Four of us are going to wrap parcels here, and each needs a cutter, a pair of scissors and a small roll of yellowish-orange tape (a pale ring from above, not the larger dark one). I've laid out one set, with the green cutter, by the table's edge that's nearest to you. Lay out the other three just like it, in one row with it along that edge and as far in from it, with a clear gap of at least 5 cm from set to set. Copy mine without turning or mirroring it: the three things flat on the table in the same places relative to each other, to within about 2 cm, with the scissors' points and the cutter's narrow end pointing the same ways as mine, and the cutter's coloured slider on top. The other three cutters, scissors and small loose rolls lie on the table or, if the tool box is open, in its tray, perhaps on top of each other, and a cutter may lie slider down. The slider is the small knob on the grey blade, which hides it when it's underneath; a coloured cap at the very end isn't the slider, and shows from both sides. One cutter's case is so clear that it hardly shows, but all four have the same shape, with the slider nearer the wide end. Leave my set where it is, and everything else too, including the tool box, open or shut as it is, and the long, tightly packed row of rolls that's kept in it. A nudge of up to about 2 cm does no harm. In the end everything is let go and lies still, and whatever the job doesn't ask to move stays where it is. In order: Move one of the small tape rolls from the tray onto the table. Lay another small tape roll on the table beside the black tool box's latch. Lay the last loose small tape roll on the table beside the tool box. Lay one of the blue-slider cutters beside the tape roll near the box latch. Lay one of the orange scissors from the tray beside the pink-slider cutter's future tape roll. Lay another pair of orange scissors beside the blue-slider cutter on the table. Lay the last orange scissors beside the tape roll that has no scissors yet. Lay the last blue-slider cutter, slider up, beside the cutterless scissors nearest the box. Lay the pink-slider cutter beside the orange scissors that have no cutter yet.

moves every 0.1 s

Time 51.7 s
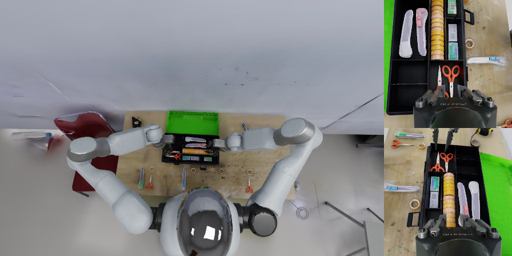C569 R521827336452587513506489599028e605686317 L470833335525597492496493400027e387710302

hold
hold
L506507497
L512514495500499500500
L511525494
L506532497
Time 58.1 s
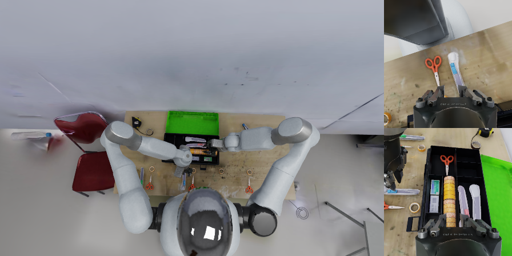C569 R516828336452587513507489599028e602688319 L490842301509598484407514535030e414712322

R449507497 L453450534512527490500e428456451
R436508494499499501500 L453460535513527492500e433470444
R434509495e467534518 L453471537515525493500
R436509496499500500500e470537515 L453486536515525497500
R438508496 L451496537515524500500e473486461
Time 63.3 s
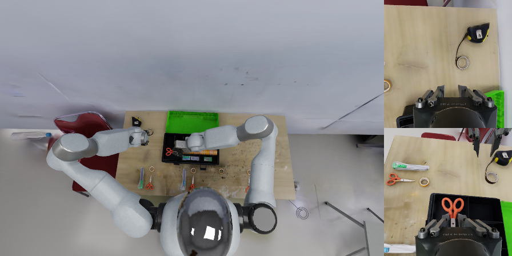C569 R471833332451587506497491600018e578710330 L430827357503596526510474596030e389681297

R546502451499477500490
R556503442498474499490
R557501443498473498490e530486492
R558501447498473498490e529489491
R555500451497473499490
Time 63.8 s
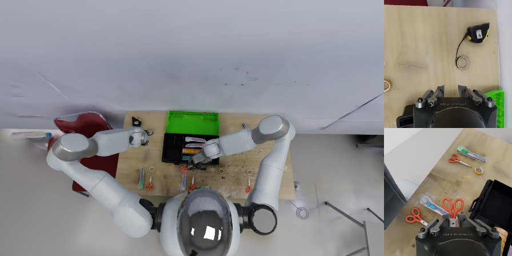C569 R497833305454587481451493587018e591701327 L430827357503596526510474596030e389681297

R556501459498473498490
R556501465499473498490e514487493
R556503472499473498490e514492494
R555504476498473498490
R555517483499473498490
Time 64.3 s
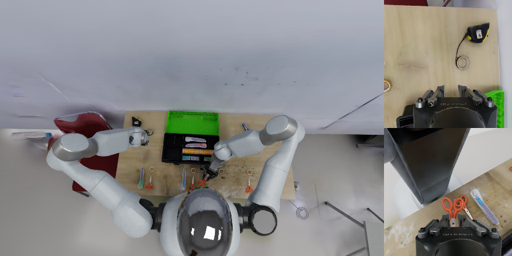C569 R524834290471587461415496553018e595697324 L430827357503596526510474596030e389681297

R556529488499473498490
R555542492499474497490e495529506
R554549495499474497490e495537506
R542550496499480498490
R533548498499485498490
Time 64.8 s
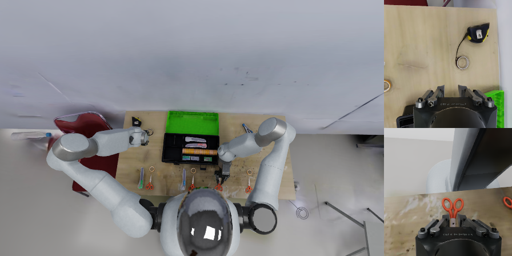C569 R548855287493587452401498512018e592708327 L430827357503596526510474596030e389681297

R517535499499492499490
R508523499
R502513500
R502508499
R502505499500499500514
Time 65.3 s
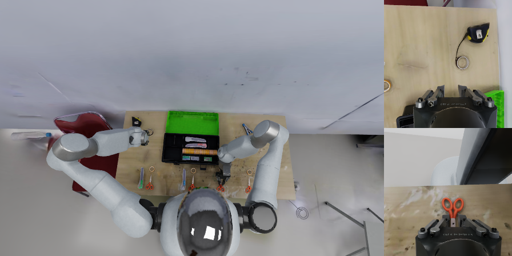C569 R551864287495587451400499508018e589716327 L430827357503596526510474596030e389681297

R502503499500499500514
R502502499500500499512
R502501500500500499505
R502501499
R502501499
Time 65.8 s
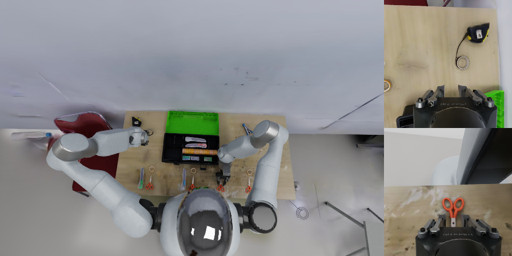C569 R551864286495587451400499508031e589717327 L430827357503596526510474596030e389681297

hold
hold
hold
R500493500 L508501500
R500487500 L516501501
R494471504502501506500 L537502502
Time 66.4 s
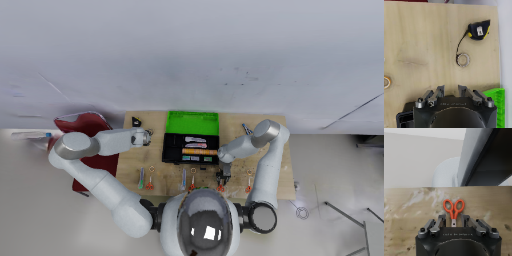C569 R551861286495587452400498507031e591713326 L434828356503597526509474596030e391682300

R489459508503503511500 L551503504
R480450514506506521513 L563505502
R472448517508507528513 L565505503
R470446518507508531510 L567505503e543509538
R470446519507508532500e570491447 L567505504e549506538
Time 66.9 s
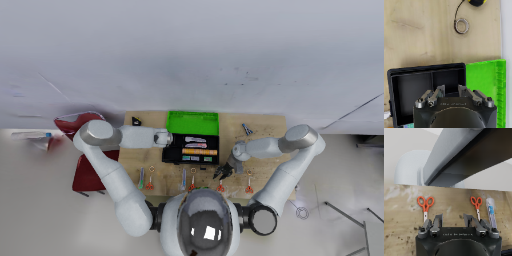C569 R540838295454582465411456513043e616699311 L465831356504597526509474596030e408687316

R470448521508509532500e563502445 L565505506
R469448521508510532500 L565505505
R469458522508509532500 L562504506e553507525
R470468522508508532500 L559504506e557502521
R473485522507509532500 L542502507
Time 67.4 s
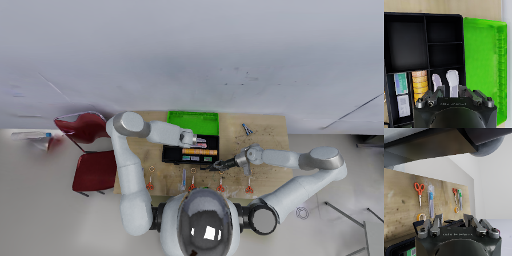C569 R523817306412546486453413511044e634707293 L496833356504597526510474596030e432691328

R474495523507509532500 L526502505
R476504520506508529500e475549527 L510501503e520493503
R476504519506507528500e458547540 L505499502e518488501
R483506512505504520500 L498498504
R490509506503502511500 L499500502
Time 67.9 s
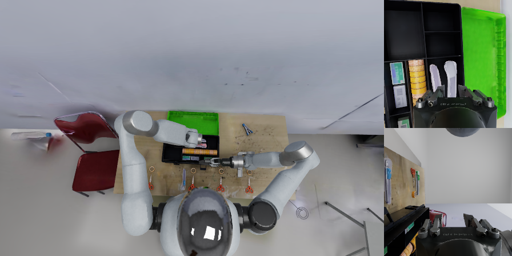C569 R511815316400501502499400502044e623727305 L500834357504597526510474596030e440690329

R495505503501501505500e472506522
R499503499e486500511 Le506495500
Le506495500
R500499502
R499499502
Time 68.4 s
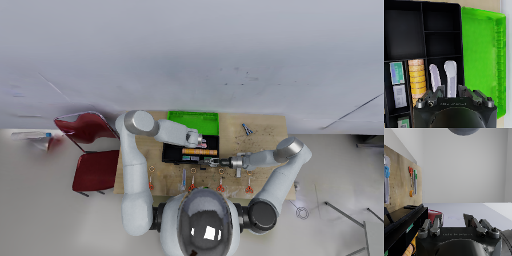C569 R510817316400498502502400502044e616729311 L500834357504596526510474596030e442689329

R500499502
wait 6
L500505507
L501510513502500500500
L500522512
L501531506
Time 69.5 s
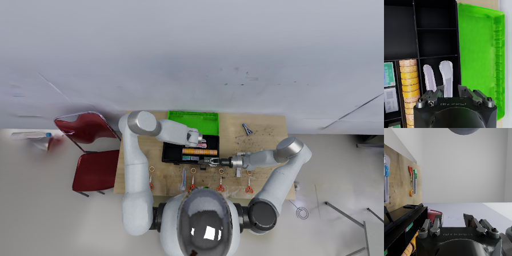C569 R510816317400498502502400502044e616729311 L501840361504596528510472596030e444693330

L499527502
L499518501
L500510501
L500507500
L500504499496500500500
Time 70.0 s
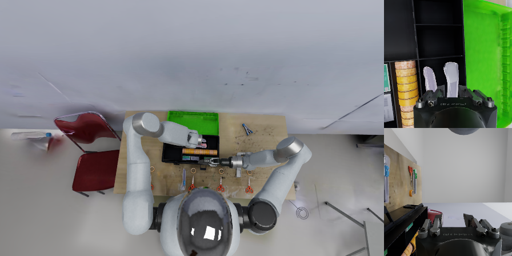C569 R510816317400498502502400502044e616729311 L501847361504596527509473596030e446699331

L500503496491500500500
L499502496487500501500
L499501498485500501500
L499501501486500501500e503506501
L498500503487500502500e501511501
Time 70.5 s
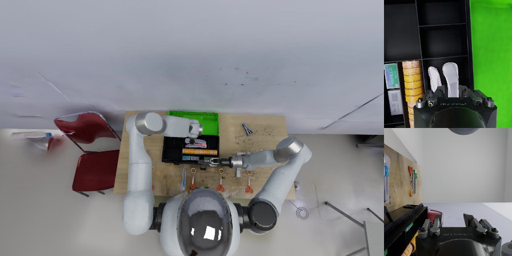C569 R510816317400498502502400502044e616729311 L500848358501600502511498599030e449698331

L500501502492499501469
L501500504499499500469
L501500499500500500471
L501500498500500500471
L500494499500500500471e490501499
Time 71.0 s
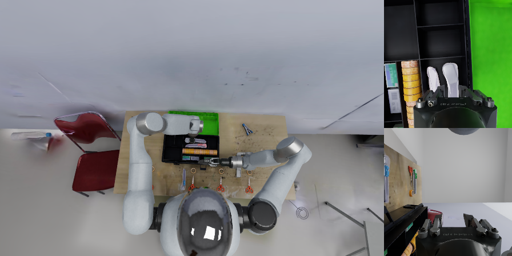C569 R510816317400498502502400502044e616729311 L500847359500600499510501599030e449700331

L500488499e488497498
L501476498
L502467498
L502471500
L501481498
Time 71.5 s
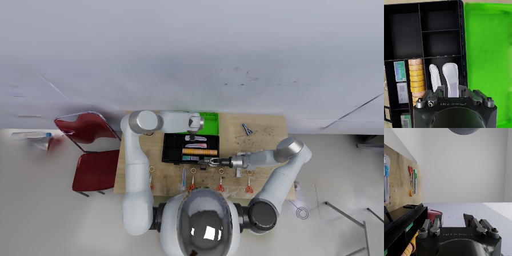C569 R510816317400498502502400502044e616729311 L501836359500600499510501599030e445693330

L499492497
L500497499
hold
hold
L499498495496496500490
L497497491493493500490
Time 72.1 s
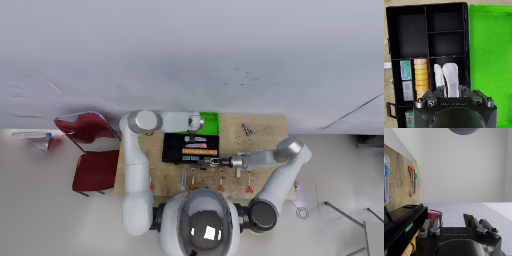C569 R510816317400498502502400502044e616729311 L500834357500600495507505600030e444692330

L495494486487486499490
Re490496509 L493492478482480499490
Re488495510 L491491478480476497490
R499502497 L492491476479476495490
L490491476479475493490e483504497
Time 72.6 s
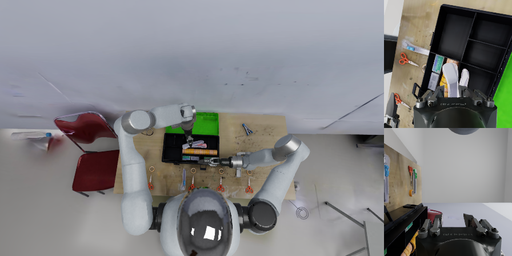C569 R510816317400498502502400501044e614728313 L497829343513592463472539588030e436696329

L491491476479475492490e482502496
L486492477481476491490
Re491497507 L487492475481476489490
Re491496507 L489492471482476487490e462510487
L491492470483476485490e464508485
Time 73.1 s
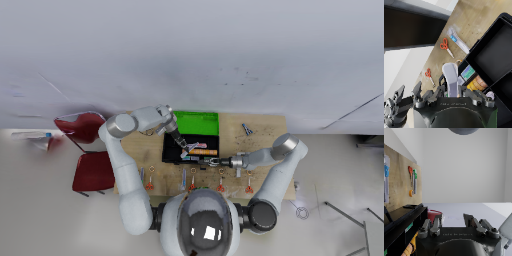C569 R510816317400498502502400502044e612727314 L494823331550569448453572551029e419700324

L489491470485477484490
L489492470485476482490
L491491469487476480490
L491491469489476480490e456524467
R492500499 L492490469491476479490e459526463
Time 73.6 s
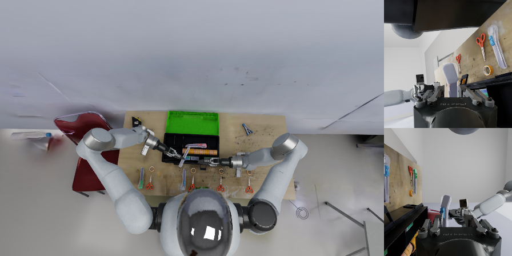C569 R510817317400498502502400502044e611727315 L489818318587535466468594513029e396710311

R484500499 L492490469492477478490
R468499497 L492490470494477478490
R456498496 L494489474496478479490
R461497495e473504513 L496492480498484485490
R473497496e476501512 L497496486499490490490e489520478
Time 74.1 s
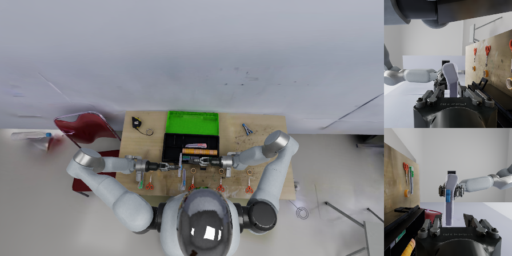C569 R494816317400498502502400501044e604729319 L485813306600502498498600499029e383724296

R488500496 L500495497500495495490e493511486
R496500498
L501498502
hold
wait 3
R489501499
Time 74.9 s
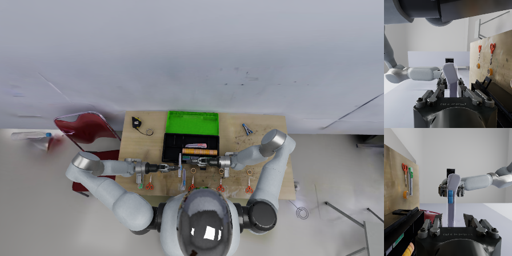C569 R492817317400499502501400502044e600730321 L484813306600499501501600498029e381727292

R478501498
R471499497
R471500497e475504509
R482500497500500501460e478500508
R494500497501499500460
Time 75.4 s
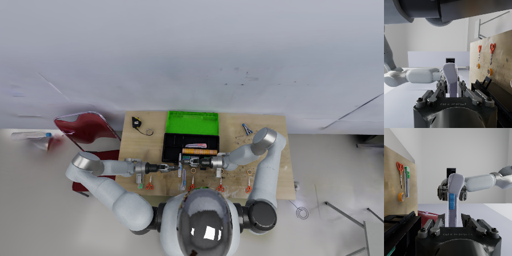C569 R481817316400498502502400502030e592731324 L484813306600499501501600498029e381727292

R501501500501500499467
R501502501500500499475
R501502500500500500475
R501502501500500500475
R501502501
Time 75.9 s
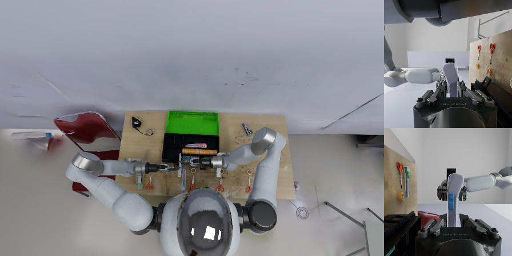C569 R481817316400498502502400501026e592731324 L485813306600499501501600498029e381727292

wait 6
L500500500501500499515
L500500500501500499515
R507495501 L494500500500500500513
R512487500 L489502500
R517470497500500498490 L476503500500500502500
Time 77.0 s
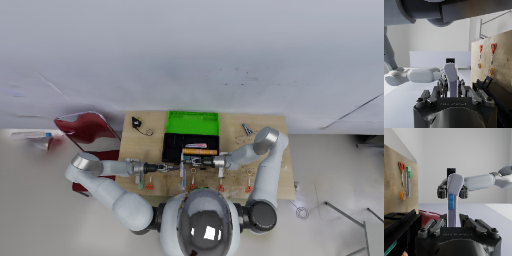C569 R485815316400500502500400501026e594726324 L481812306600498501502600499043e380725290

R520458493500500496490e517448502 L467505499500500503500e487496478
R519449485500499491490e518428498 L465510503500500511500e481484468
R517449477500499486490 L469513507500499518500
R516444473500499485490 L476511512500500524500
R517444472500500484490 L478514509499500529500
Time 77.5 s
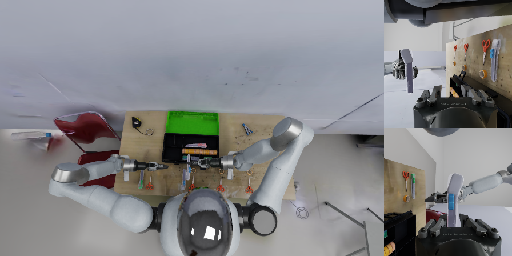C569 R495794309403523502477403501026e602691319 L465819309596528501472596499043e371716275

R518452472500500483490 L480512510499500530500
R518460473501499483490e508418453 L482511508499500530500
R518485475501499483490e501443464 L482511508500501529500
R517504479501499483490 L482510510500501529500
R518527480500499482490 L481511511500501530500
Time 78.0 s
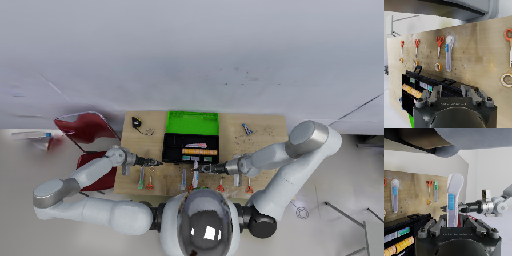C569 R506787298416554502446416501026e600661305 L453828314566575501425566498043e366709258

R517538483501499482490 L481511510500501530500
R518545485500499482490e484513518 L481512508499501530500
R516544486499498483490e487519520 L480512510499502530500
R515543491500499483490 L481512509499502529500e512497550
R515545494501499483490 L480512509499501528500e517501554
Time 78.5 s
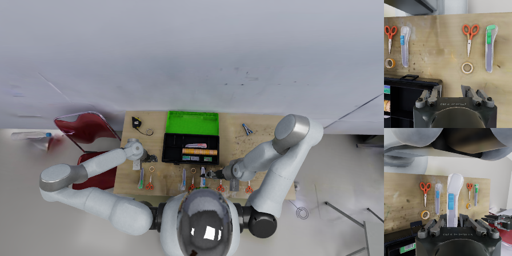C569 R518810294439579502421439502026e591666314 L441835320517599501401517498043e370706274

R515545496500498483490e486531523 L488509505499501519500
R515545498500498483490e493536521 L492506505500501513500
R512543504501500484490 L494504502500500507500
R513545504500500483490 L498502501
R513546507500498483490e485542518 L498501500
